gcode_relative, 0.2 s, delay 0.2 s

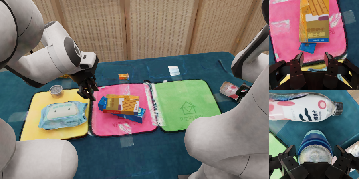R 297 -512 78, 0 0 -100, -67 -75 0, 85. L 383 146 125, -5 -29 -96, -99 16 0, 47. Camera -183 -1 771, 66 -3 -75, -7 -100 -2

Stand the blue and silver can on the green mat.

T1 G91 G1 X0.0 Y0.0 Z0.0 A0.0 B0.0 C0.0 S45.0
T2 G91 G1 X0.0 Y0.0 Z0.0 A0.0 B0.0 C0.0 S46.3
